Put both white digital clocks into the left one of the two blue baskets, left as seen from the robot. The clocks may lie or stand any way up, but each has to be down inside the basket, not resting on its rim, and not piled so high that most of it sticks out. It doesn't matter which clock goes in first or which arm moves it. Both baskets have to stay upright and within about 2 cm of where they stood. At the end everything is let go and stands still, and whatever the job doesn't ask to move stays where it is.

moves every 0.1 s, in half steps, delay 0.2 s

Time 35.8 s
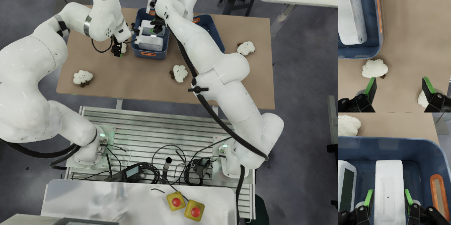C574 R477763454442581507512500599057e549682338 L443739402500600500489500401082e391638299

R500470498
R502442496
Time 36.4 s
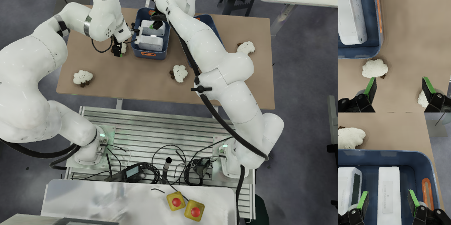C574 R477750454441581507512500599070e552678336 L443739402500600500489500401082e391638299

R557452487
R535486489
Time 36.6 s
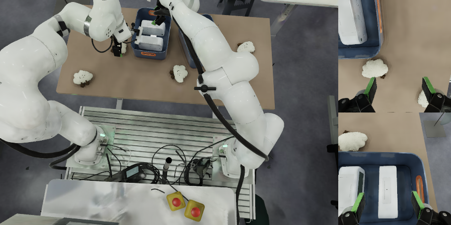C574 R482741454442581507512500599081e555674335 L443739402500600500489500401082e391638299

R508500495
R494506498
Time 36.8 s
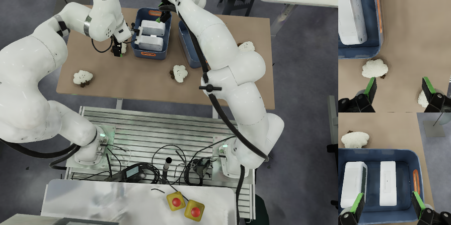C574 R487737453441581507512501599082e558670334 L443739402500600500489500401082e391638299

R498506500
hold
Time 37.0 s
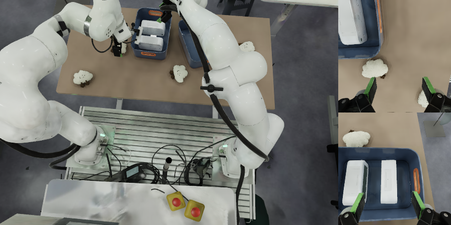C574 R487737452441581506512501599082e558669333 L443739402500600500489500401082e391638299

hold
hold
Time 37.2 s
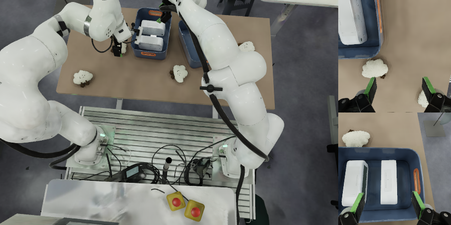C574 R487737453441581506512501599082e558669333 L443739402500600500489500401082e391638299

hold
hold
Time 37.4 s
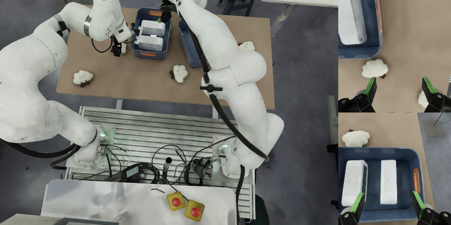C574 R487737453441581506512501599082e558669333 L443739402500600500489500401082e391638299

hold
hold
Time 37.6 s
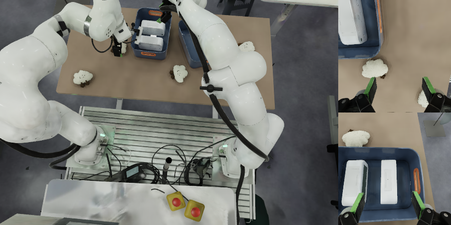C574 R487738453442581506512501599082e558669333 L443739402500600500489500401082e391638299

hold
hold
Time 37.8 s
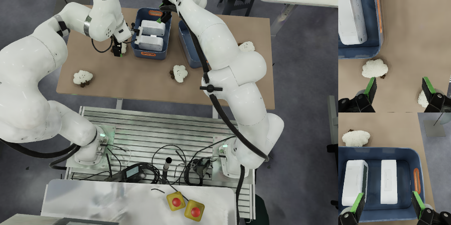C574 R487738452442581506512501599082e558669333 L443739402500600500489500401082e391638299

hold
hold
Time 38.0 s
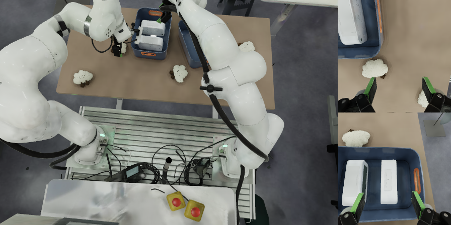C574 R487738452442581506512501599082e558669333 L443739402500600500489500401082e391638299

hold
hold
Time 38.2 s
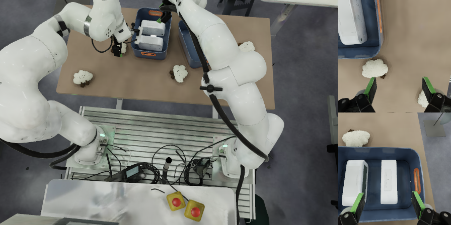C574 R487738452442581506512501599082e558669333 L443739402500600500489500401082e391638299

done
